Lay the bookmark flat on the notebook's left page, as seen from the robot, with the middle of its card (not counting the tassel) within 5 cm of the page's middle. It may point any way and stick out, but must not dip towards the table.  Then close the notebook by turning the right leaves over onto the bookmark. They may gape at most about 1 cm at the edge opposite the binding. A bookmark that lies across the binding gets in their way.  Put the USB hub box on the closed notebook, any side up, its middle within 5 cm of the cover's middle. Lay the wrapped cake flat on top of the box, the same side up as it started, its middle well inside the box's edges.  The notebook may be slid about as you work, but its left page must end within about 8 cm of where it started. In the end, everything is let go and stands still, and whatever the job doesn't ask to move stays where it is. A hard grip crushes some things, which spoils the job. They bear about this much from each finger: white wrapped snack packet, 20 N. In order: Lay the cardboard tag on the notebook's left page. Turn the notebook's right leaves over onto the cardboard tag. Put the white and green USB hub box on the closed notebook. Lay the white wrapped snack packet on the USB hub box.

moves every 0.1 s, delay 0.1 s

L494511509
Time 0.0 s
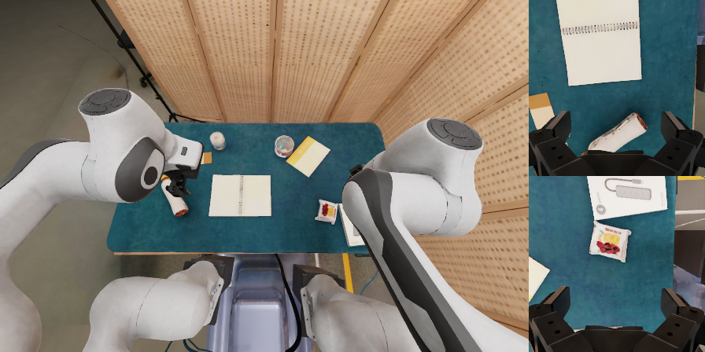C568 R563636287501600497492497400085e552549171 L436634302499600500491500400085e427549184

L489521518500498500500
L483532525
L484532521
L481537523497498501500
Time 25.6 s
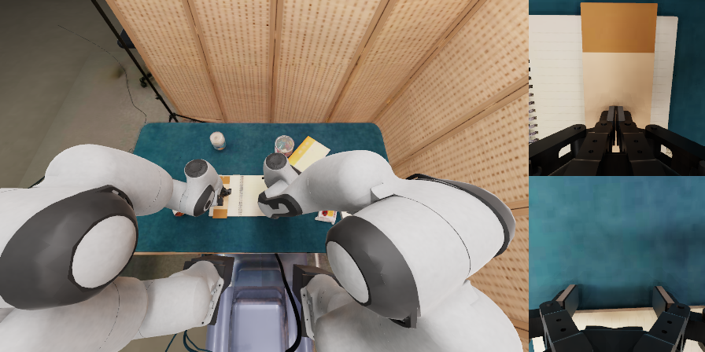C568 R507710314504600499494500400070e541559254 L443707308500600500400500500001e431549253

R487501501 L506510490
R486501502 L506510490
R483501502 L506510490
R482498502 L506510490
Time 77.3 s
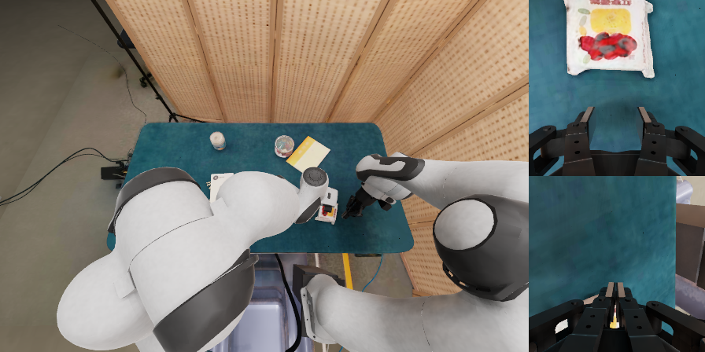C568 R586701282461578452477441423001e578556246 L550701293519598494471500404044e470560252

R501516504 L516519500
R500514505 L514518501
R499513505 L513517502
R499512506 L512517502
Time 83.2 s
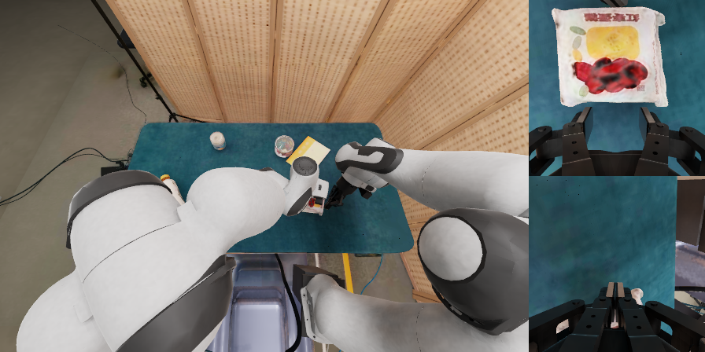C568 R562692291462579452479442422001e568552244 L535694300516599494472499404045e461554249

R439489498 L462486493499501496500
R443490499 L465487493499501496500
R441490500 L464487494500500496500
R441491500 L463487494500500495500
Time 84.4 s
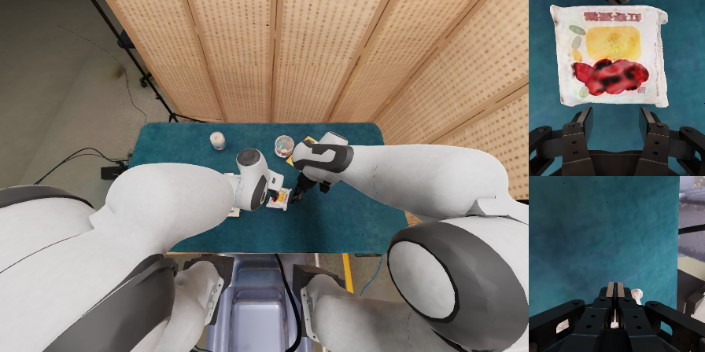C568 R522690297463579452478442421001e557552246 L495694306517598493471499404045e447547244

R441497508 L462488498500500497500
R444499507 L466488497500500497500
R442500508498502501499 L464488496499500496500
R441500508498502501499 L463488496499500496500
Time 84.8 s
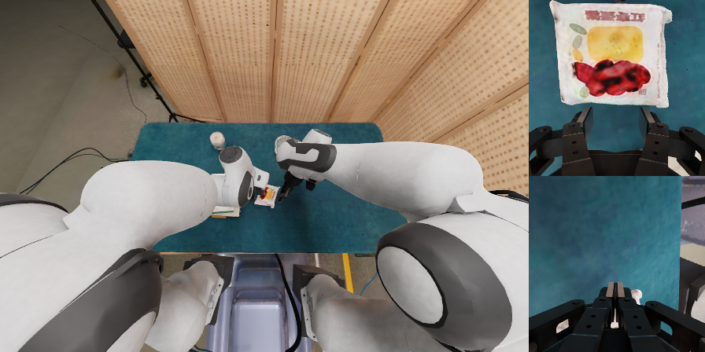C568 R509690299463580452478443421001e554554248 L482694309516599494471499404045e443546243

R444499508498502502499 L466488496499499496500
R442499509498503502499 L465488496499499496500
R441498509498503502499 L465488496499500496500
R444498509499503502499 L468488495499500496500
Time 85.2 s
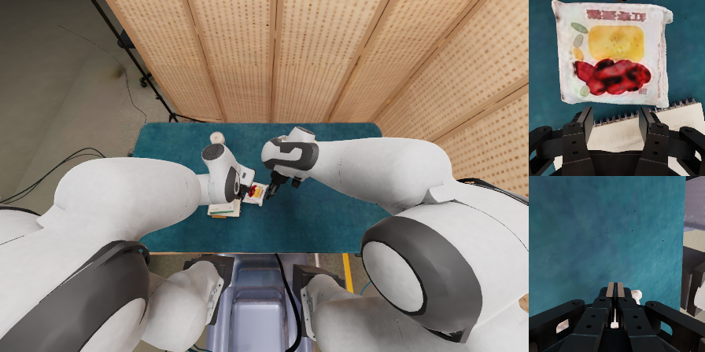C568 R495690302463580452478442421001e551556252 L469694311516599494472499404045e440546243

R442498509499503502499 L467489495499500496500
R440498509499503502499 L465489495499501496500
R443498508498503502499 L469489494499501496500
R441498509498503502499 L468490494499501496500
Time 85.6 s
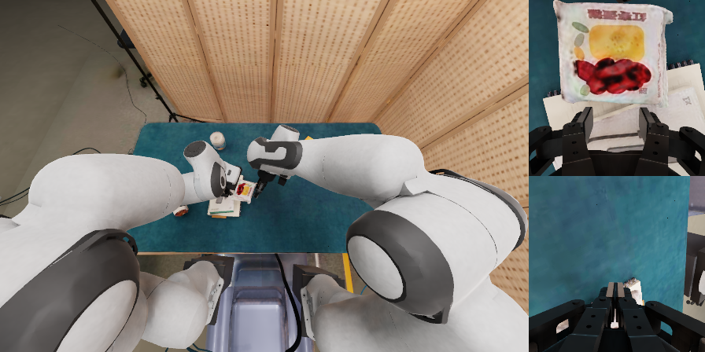C568 R482690304463580452478443421001e547559256 L455694314517598495472500404045e436545243

R440499510498503502499 L467491495499501497500
R448498509499502502499 L476491494499502497500
R451500508499502502499 L479493494498502497500
R455501508 L483495494498502497500
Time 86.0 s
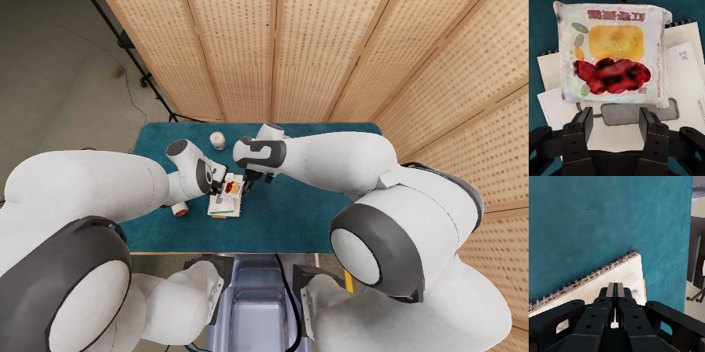C568 R470691306463579452478442421001e543563260 L443694315517598496473500404045e434545243

R464500506 L491495493498502497500
R466501506 L493497495498502497500
R468501506 L496499495498503496500
R469501506 L497501495497503496500
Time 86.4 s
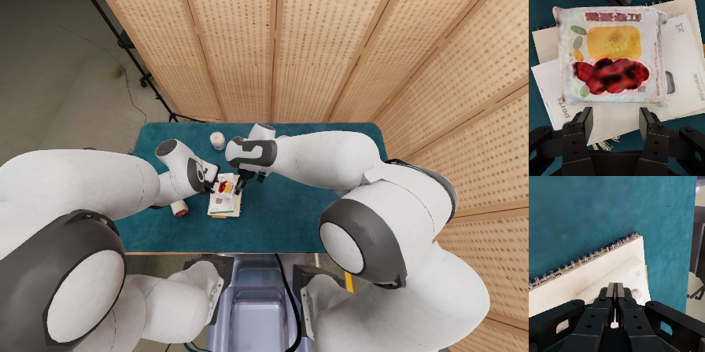C568 R463693307462579451478441422001e540567263 L436694316517599497473501404045e432545243

R473499506 L502501494497503496500
R475499506 L504503494497502497500
R477499506 L505504494497502497500
R477499506 L505505494496502497500
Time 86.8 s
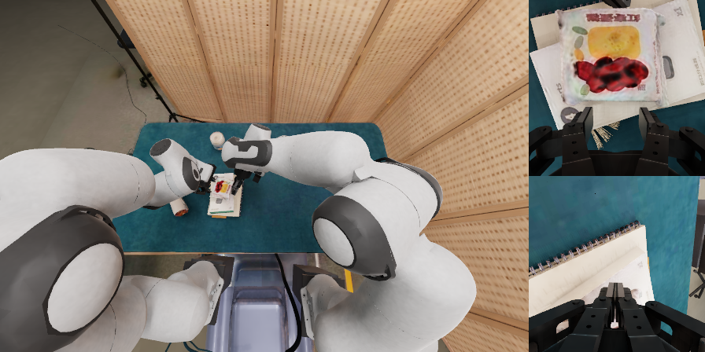C568 R460694308462578451478441423001e539569264 L433695317517599497473501404045e431545244

R476499505 L504506494497502497500
R475499505 L503506494497503496500
R475498505 L504506494497503496500
R479497505 L507505494497502496500
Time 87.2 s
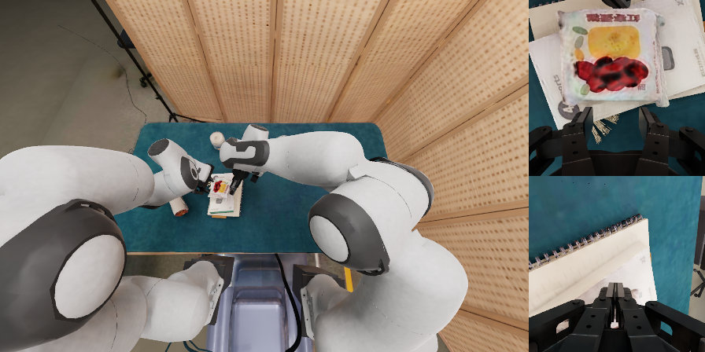C568 R457695308462578451478440423001e538570265 L430696317517599496473501404045e431546245

R482496506 L510503493497502496500
R484495505 L513502493497501496500
R485494505 L514502493497501496500
R485493505 L514501492497501496500
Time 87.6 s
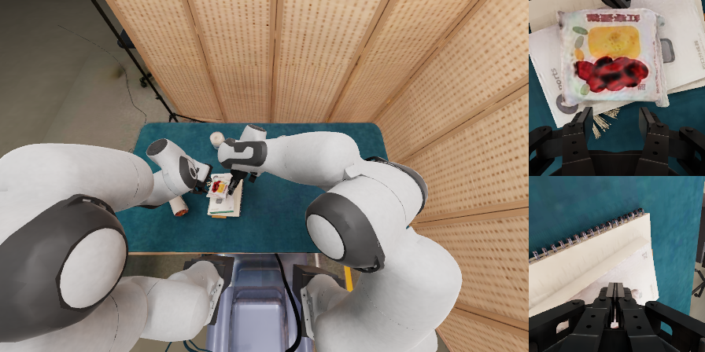C568 R456696308462578451478440423001e537572266 L429696317516599496473501404045e431546247

R486493505 L514501492497501496500
R486493504 L514502492497501496500
R486493504 L514502492497501496500
R486494504 L514502492497501496500
R486494504 L514502492497501496500
R486493504 L514502492497501496500
R486493504 L514502492497501496500
R486496504 L515505491497501496500
R487499504 L516509491497501496500
R488502503 L517512491497501496500
R489503504 L518513491497501496500
R489502504 L518513492498501496500
R489501505 L518512493498501496500
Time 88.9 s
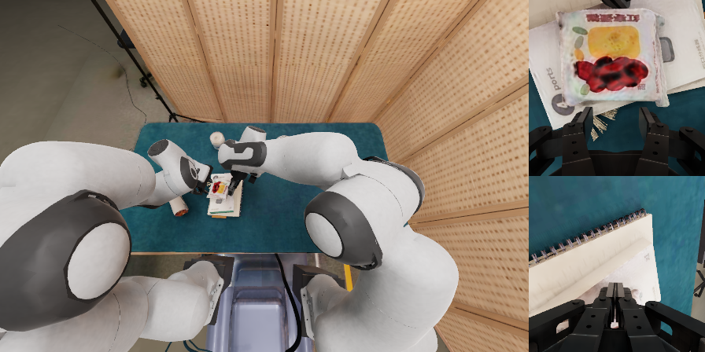C568 R456698308462578450478440423001e537572267 L429699317516599495472500404045e431547248

R492500505 L512508496498501496500
R494500504 L506505499499501496500
R499500503 L498502502499501495500
R504500501 L490499505499501495500
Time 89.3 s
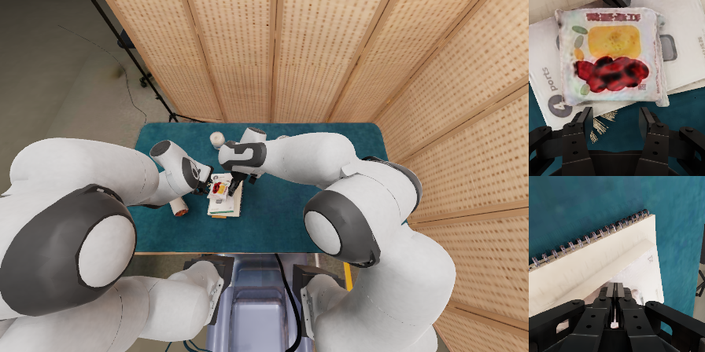C568 R456699308462578450477440423001e537573267 L429700317516599495472499404045e431548250

R509496500 L486494505499500495500
R514491498 L484490504499500496500
R517479497 L487480502499501496500
R519466495 L491470499498501497500
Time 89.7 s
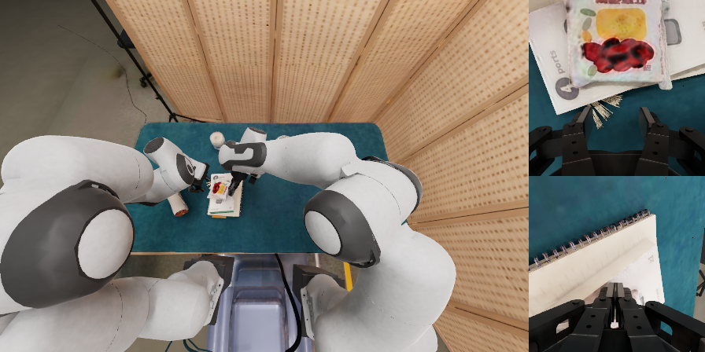C568 R456699308461578451477440423001e537572267 L424698320517598495473500404045e430547249

R523445492 L490450498498502497500
R525426487 L488432498499501497500
R526415483 L487420498500500496500
R522433483 L492436494501499496500
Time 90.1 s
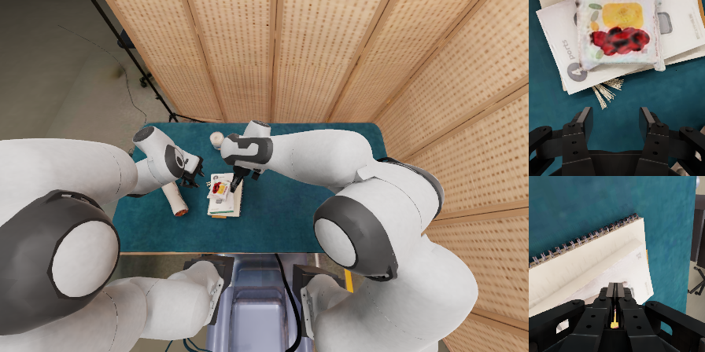C568 R460685310461578451478441422001e540566261 L419685323517598493471498404045e428545242

R522435481 L493437492501499497500
R517458481 L498459489
R513474483 L501476489
R510487485 L503489489
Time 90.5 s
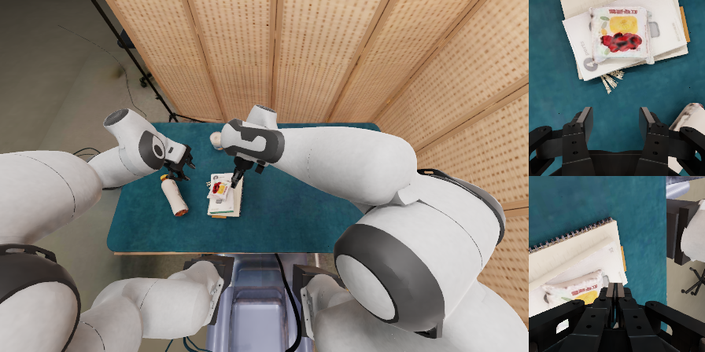C568 R464670309461579453479443421001e543558253 L417670324518598496472501404045e426542231

R508493486 L503496489498501498500
R507494487 L503498489498501498500
R506493488 L503498489498501498500
R506492490 L502497491
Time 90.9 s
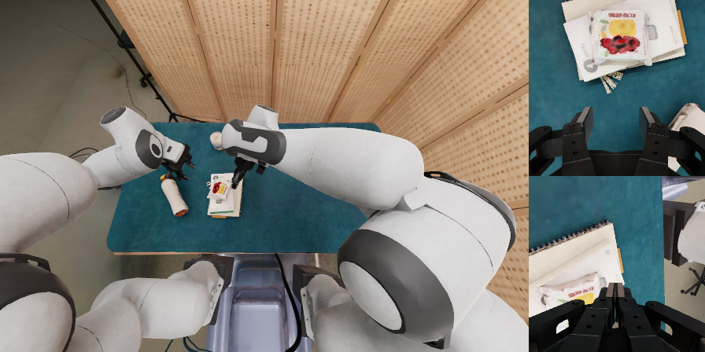C568 R464671307461578452478441422001e543556251 L417670323519598494472500404045e426542229

R505492493 L502497493
R504494495 L502496496
R501496498 L502497497
L502498498
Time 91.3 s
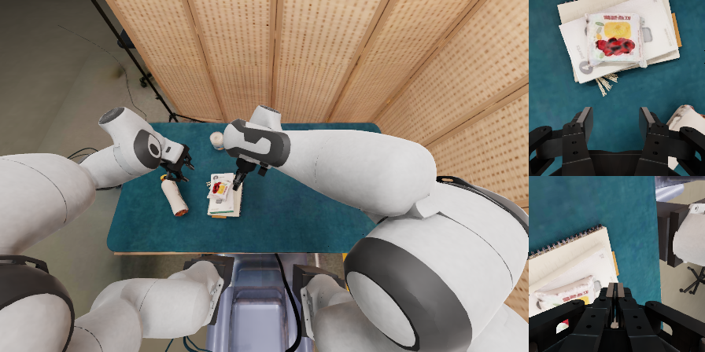C568 R466668305461579452477441422001e544555249 L417669321519598493472499404045e426542228

L502499498
R499502501 L501501499
R499503502 L501501500
R499503502
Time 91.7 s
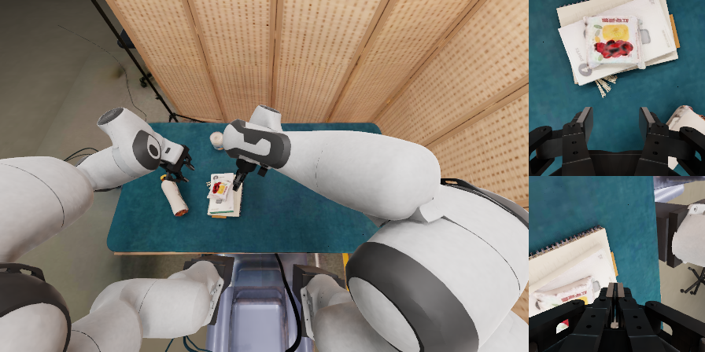C568 R466668305461579452477442422001e544554248 L417669321520598493471499404045e426542227

R499502502
R499502502
R499502502
R499502502
R499502502
R499502502
R499502502
R499501503
R498500503
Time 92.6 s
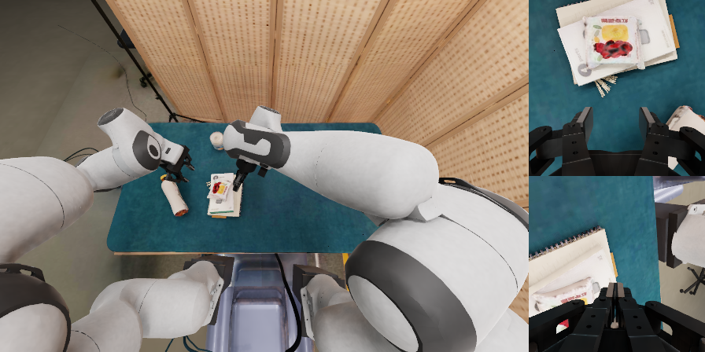C568 R466669304461578452477441423001e544555249 L417669320520598493471499404045e426542227

R498499503
R498499503
R498499502
hold
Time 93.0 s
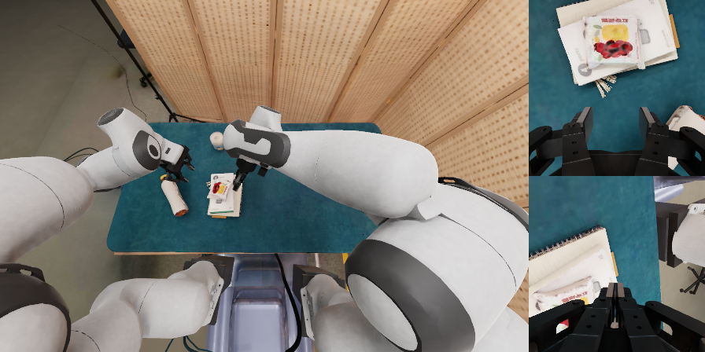C568 R466669305461579452477441422001e544555249 L417669321520598494471500404045e426542227

hold
hold
hold
R500501499500500500540
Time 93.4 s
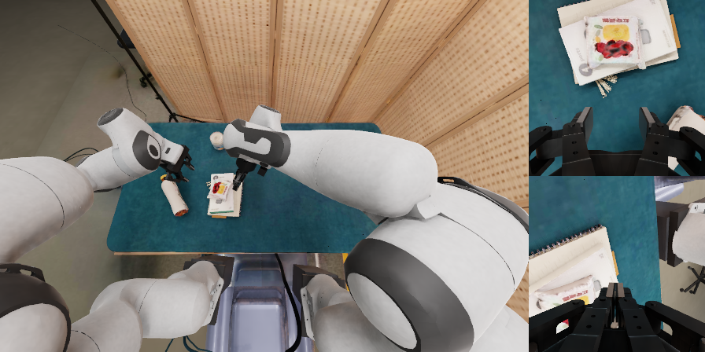C568 R466669305461578452477441422001e544555249 L417669321520598494471500404045e426542227

R500500500500500500540
R500500500500500500540
R500500500500500500540
R500500500500500500532
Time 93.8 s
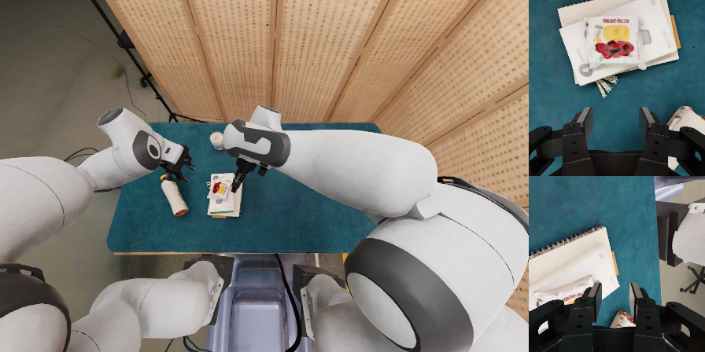C568 R466669305461578452477441422040e544555249 L417669321520598494471500404045e426542227

R500500500500500500520
R500500500500500500507
hold
hold
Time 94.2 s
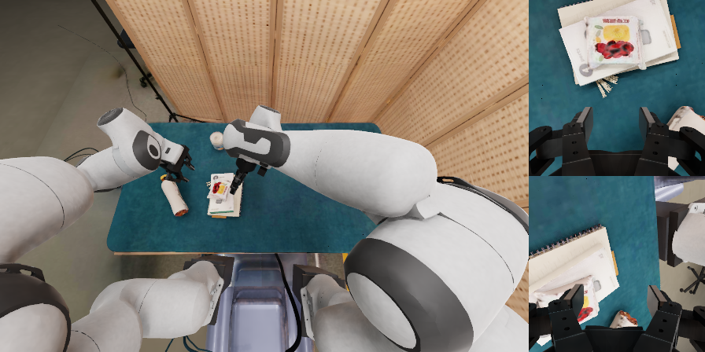C568 R466669305461578452477441422060e544555249 L417669321520598494471500404045e426542227

hold
hold
hold
hold
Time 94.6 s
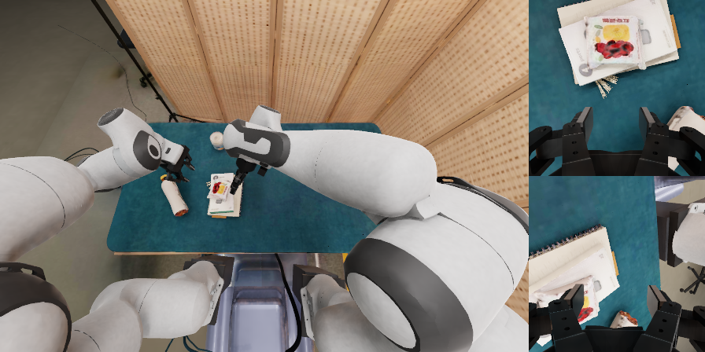C568 R466669305461578452477441422060e544555249 L417669321520598494471500404045e426542228

hold
hold
hold
hold
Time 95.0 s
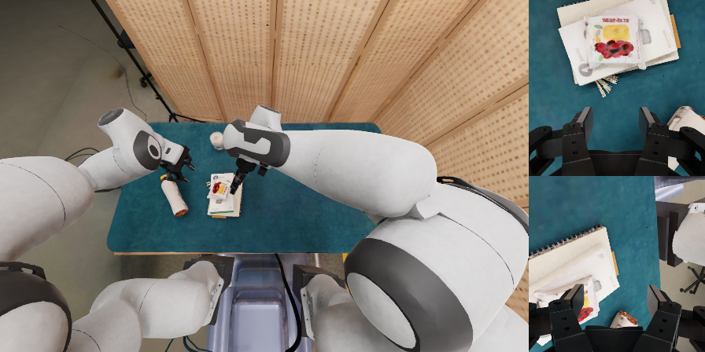C568 R466669305461578452477441422060e544555249 L417669321520598494471500404045e426542228

hold
hold
hold
hold
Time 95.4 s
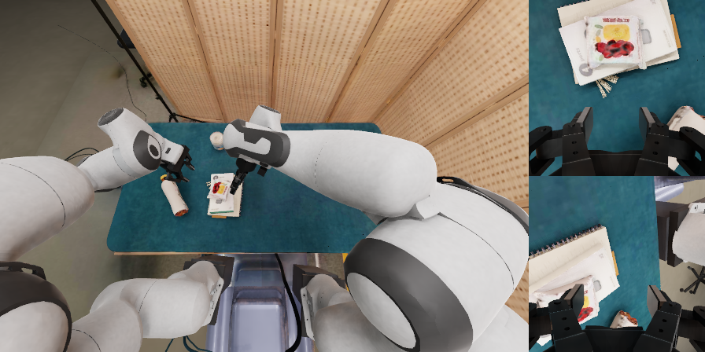C568 R466669305461578452477441422060e544555249 L417669321520598494471500404045e426542228

done
